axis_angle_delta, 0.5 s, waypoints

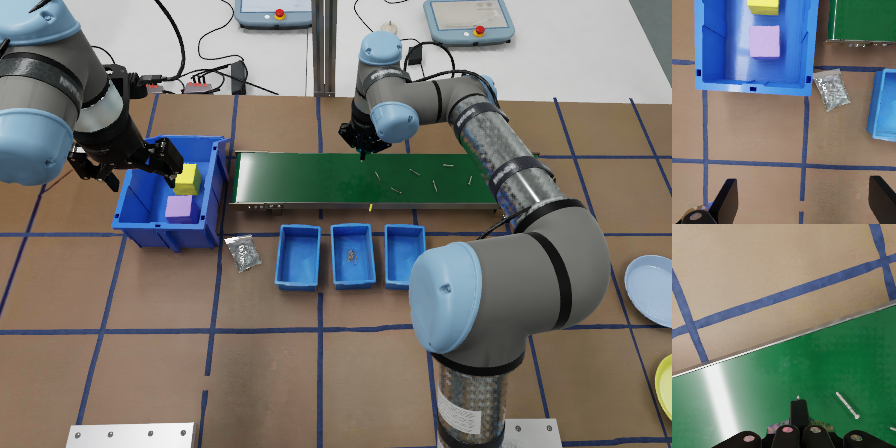R 710 -112 57, 0 0 -100, -31 -95 0, 1. L 461 277 306, 1 -1 -100, 6 -100 1, 88. Camera 77 -17 915, 46 -3 -89, -1 -100 2

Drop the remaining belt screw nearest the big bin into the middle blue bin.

right position: -12.6 2.6 -3.1; rotation: 0.04 0.00 1.00 12.0; gripper: 0.0
